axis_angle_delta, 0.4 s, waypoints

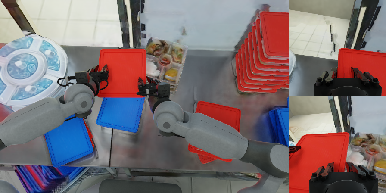R 610 7 337, 74 34 -58, 29 -94 -18, 33. L 654 186 338, 82 -3 -58, 7 -98 16, 36. Camera 117 -35 1261, 41 3 -91, 7 -100 0

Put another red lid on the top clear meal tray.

right position: 0.1 0.1 0.1; rotation: 0.99 0.07 0.13 0.5; gripper: 3.1
left position: 0.3 -1.6 -0.2; rotation: -0.29 0.01 -0.96 1.6; gripper: 3.4
